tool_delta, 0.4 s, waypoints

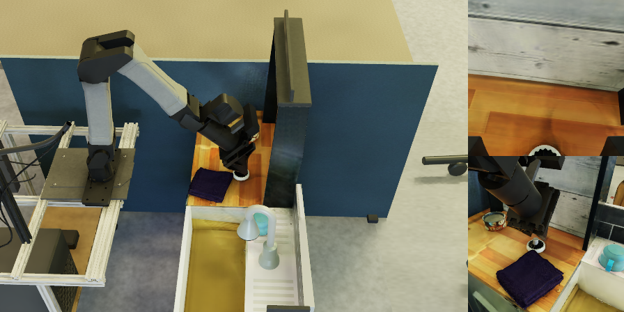R 26 1047 988, 69 72 6, 9 0 -100, 37. Camera 1184, 0 71 70, 100 0 0

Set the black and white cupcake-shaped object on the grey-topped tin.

R495499502500502500501
